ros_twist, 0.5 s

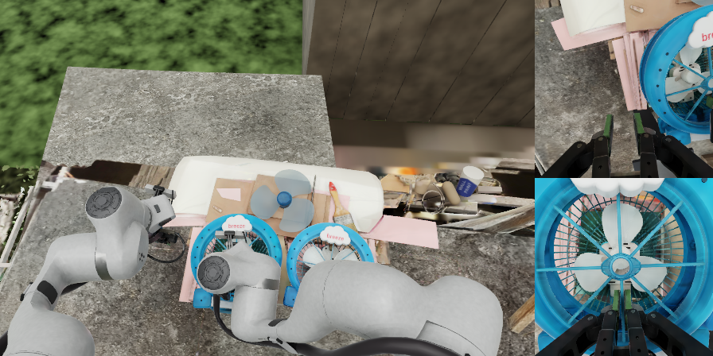R 325 147 179, 24 -2 -97, 6 -100 3, 4. L 383 348 287, 13 -3 -99, -18 -98 1, 26. Camera 76 32 1209, 49 3 -87, 6 -100 0

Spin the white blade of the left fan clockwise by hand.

right_twist: {linear: {x: 0.000, y: 0.000, z: 0.000}, angular: {x: -0.01, y: 0.00, z: 0.00}}
right_gripper: {position: 0.000}
left_twist: {linear: {x: 0.000, y: 0.000, z: 0.000}, angular: {x: 0.00, y: 0.00, z: 0.00}}
left_gripper: {position: 0.026}
